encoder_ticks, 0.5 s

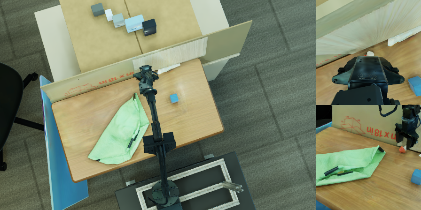R joints -9 36 -22 2 65 14, 452 -66 46, 15 1 -99, -39 -92 -7, 37. Camera 122 -1 1493, 14 -5 -99, -31 -95 1
1948,2462,1803,2072,2784,2205,37

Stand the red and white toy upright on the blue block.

1949,2488,1811,2075,2762,2206,37
